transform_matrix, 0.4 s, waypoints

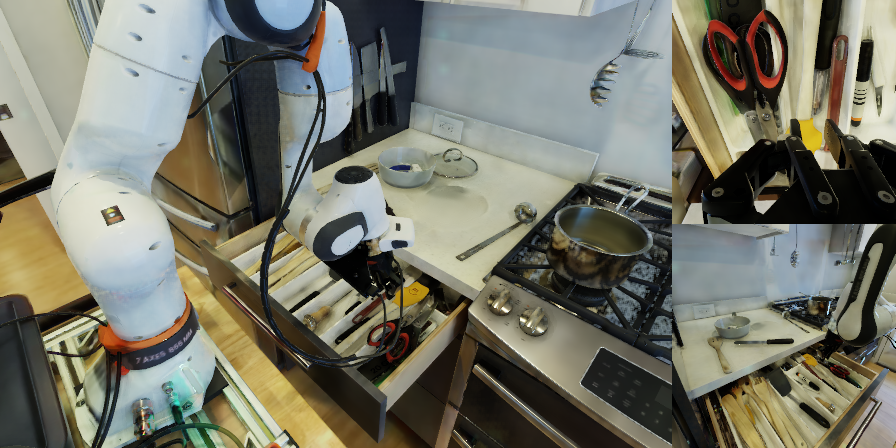R 458 -82 -35, 26 -7 -96, 8 100 -5, 29. Camera -50 -505 637, 52 62 -59, 75 -66 -2
matrix: -0.963 0.079 0.259 0.458 0.063 0.995 -0.071 -0.082 -0.264 -0.052 -0.963 -0.035; gripper: 0.029

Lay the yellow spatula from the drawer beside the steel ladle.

matrix: -0.960 0.089 0.265 0.468 0.070 0.994 -0.079 -0.084 -0.270 -0.057 -0.961 -0.109
